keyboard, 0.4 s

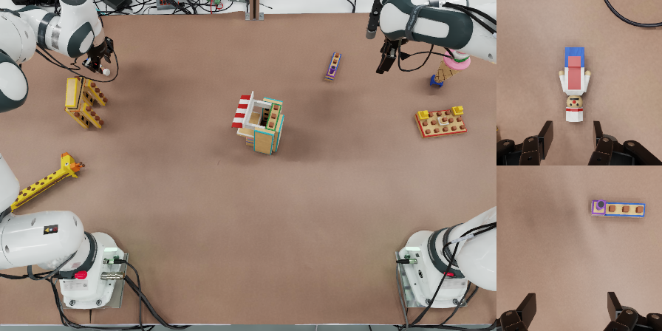R 418 836 667, 0 100 -1, 29 1 96, 82. L -562 979 776, -21 97 12, 49 0 87, 49. Camera 1038, -1 94 35, 100 1 0

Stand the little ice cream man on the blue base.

R> x1 L> a1 f2 w1 k1 x1
